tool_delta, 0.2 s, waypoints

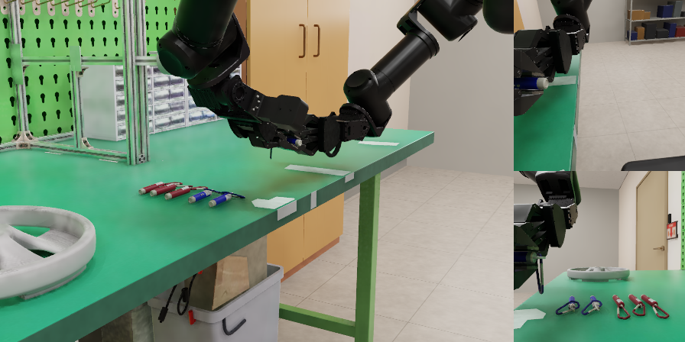R 48 199 1181, -68 0 -73, 0 100 0, 13. L 62 196 1149, 60 48 65, -33 88 -35, 13. Camera 297, 0 22 98, 100 0 0

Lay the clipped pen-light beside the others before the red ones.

R500500500500500500487 L500500500500500500487
